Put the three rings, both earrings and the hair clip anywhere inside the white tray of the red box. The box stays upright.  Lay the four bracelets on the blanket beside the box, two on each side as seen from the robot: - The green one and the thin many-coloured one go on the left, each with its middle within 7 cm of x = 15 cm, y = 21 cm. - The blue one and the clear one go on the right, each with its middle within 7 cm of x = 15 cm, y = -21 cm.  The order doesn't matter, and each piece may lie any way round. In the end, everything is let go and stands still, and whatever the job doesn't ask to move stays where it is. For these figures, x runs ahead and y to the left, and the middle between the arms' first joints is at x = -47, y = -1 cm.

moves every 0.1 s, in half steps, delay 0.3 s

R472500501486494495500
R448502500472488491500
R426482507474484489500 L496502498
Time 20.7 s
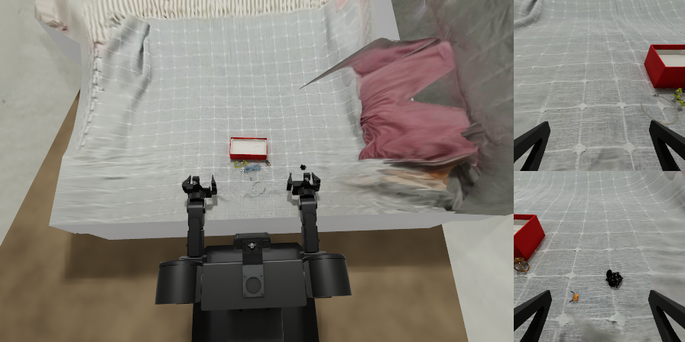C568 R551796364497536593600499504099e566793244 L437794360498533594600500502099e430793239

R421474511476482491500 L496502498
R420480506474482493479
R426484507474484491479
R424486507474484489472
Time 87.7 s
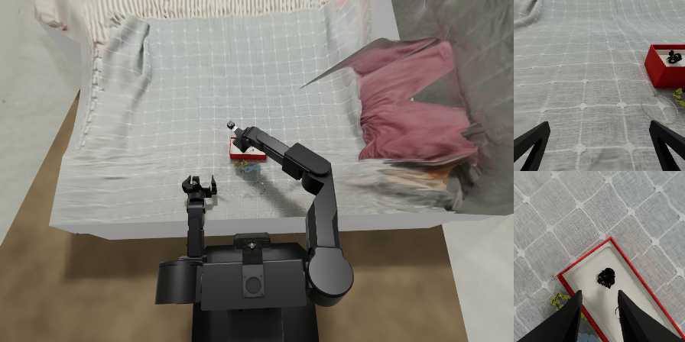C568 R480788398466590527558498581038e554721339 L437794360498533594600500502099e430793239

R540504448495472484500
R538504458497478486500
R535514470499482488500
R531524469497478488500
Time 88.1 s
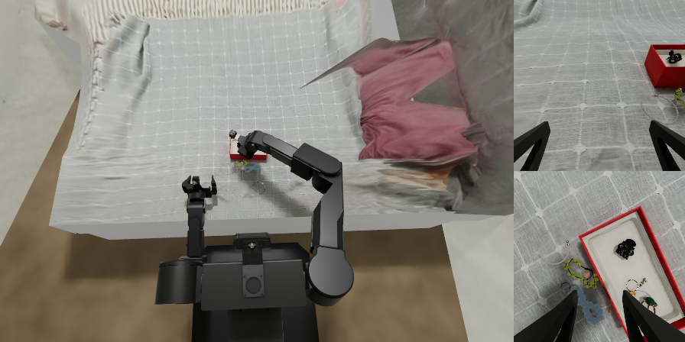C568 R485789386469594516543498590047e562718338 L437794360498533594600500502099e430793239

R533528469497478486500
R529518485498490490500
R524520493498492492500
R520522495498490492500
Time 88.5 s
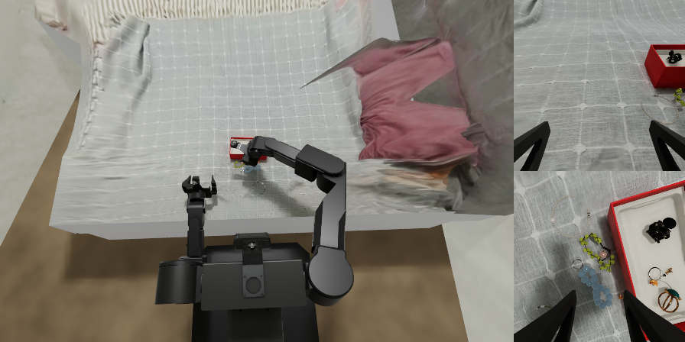C568 R489793378474596508528499596048e564717338 L437794360498533594600500502099e430793239

R520528499498492490500
R516526501498494492500
R506524496498494494500
R506522494498494494500
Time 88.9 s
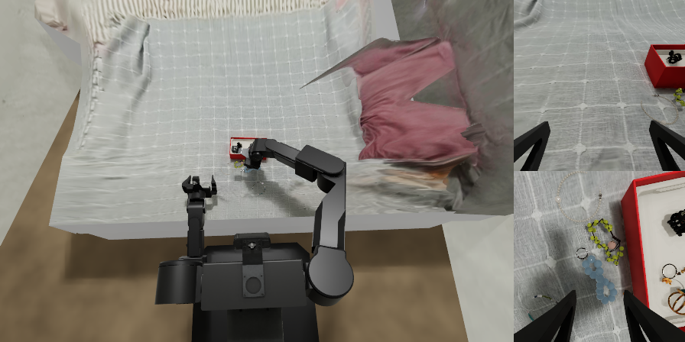C568 R492796376478597505520499598048e564718338 L437794360498533594600500502099e430793239

R508522494498494494500
R508522496498494494500
R508520496498496496500
R506514498
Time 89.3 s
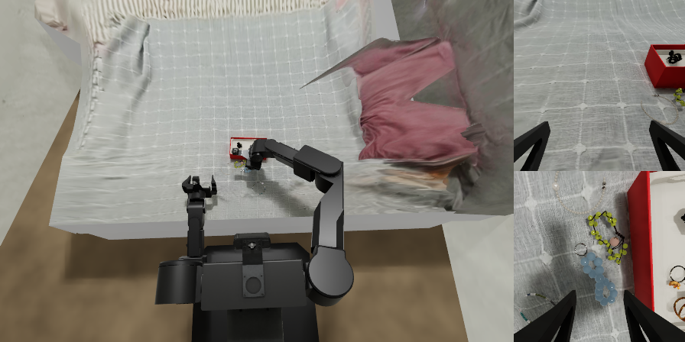C568 R493800376481598503516500599048e562718338 L437794360498533594600500502099e430793239

R508508498
R508506498
R506506498
R506506498
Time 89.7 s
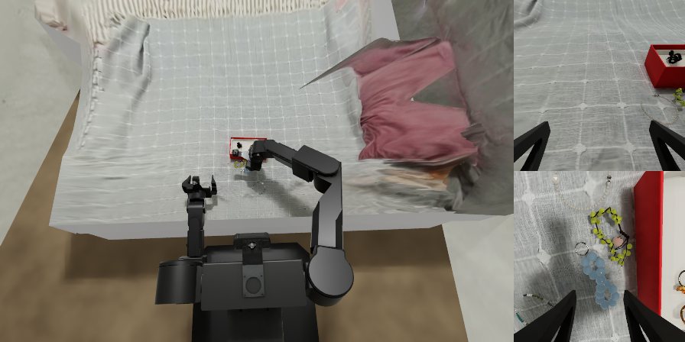C568 R493802376481598502514500599048e560719338 L437794360498533594600500502099e430793239

R506506498
R506506498
R506506498
R504504498
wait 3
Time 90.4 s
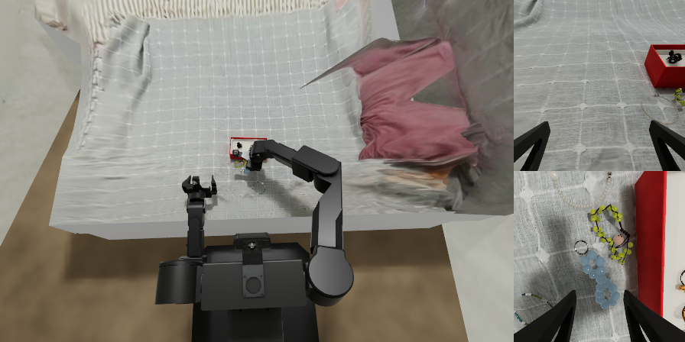C568 R494802376482598502514500599048e560719338 L437794360498533594600500502099e430793239

R500508504500490498495
R498518508500480498495
R497522512502488498495
R502522510
R506522502
R504518498
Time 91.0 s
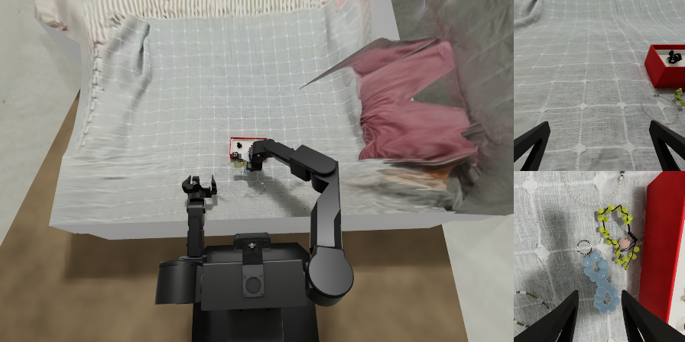C568 R493804376482598501504500600043e558720338 L437794360498533594600500502099e430793239

R498512498
R496512500
R498516500
R500518498
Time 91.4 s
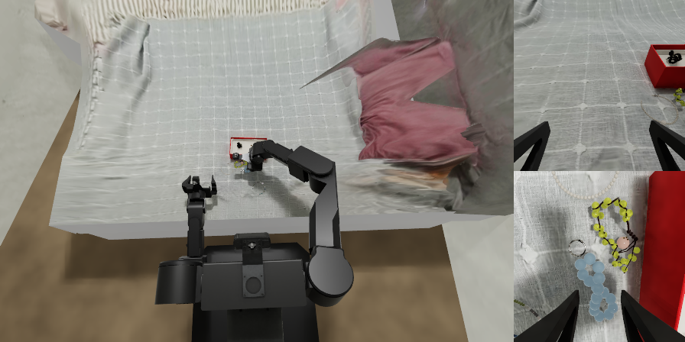C568 R494808377483599501505499600042e556721338 L437794360498533594600500502099e430793239

R500512498
R500504500
hold
hold
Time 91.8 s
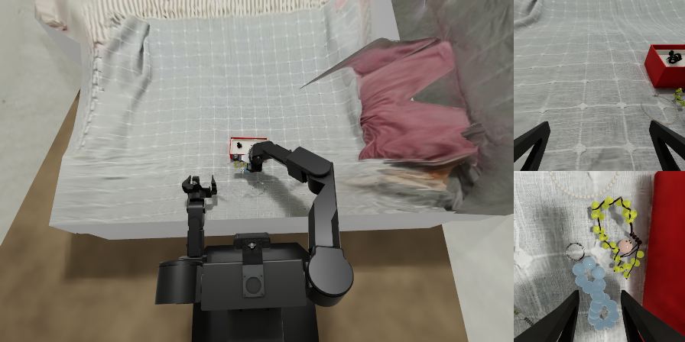C568 R494811377483599501504499600042e555722338 L437794360498533594600500502099e430793239

R498500500500500502495
R498498500500500502495
R500500500500500500492
R500500500500500500492
R500500500500500500492
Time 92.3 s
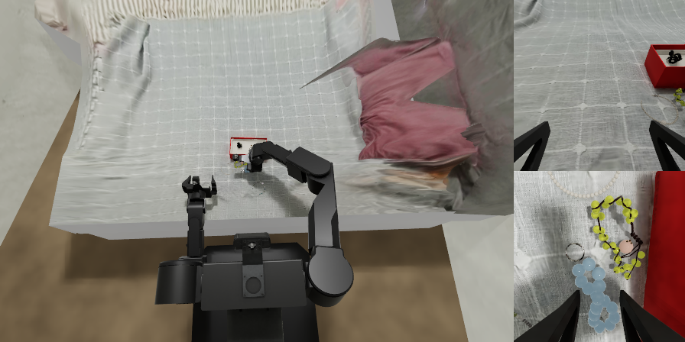C568 R494811377482598501504500600039e554723338 L437794360498533594600500502099e430793239

R500500500500500500492
R500500500500500500495
R500500500500500500495
R500500500500500500506
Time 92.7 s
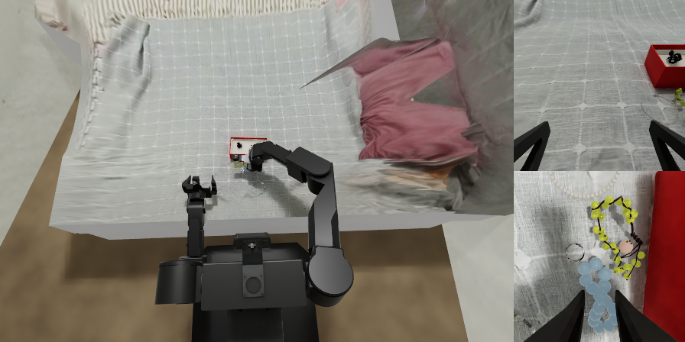C568 R494811377482598501504500600030e554723338 L437794360498533594600500502099e430793239

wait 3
R500476494
R500452490
R512418497500506502500
R533390521502516504500
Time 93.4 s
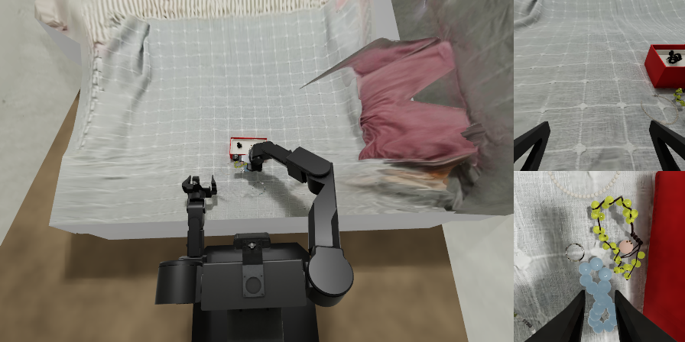C568 R494811377483599501505499600030e555722338 L437794360498533594600500502099e430793239

R550402538504516506500
R558430537504514504500
R561452527502514502500
R541464518502510504500
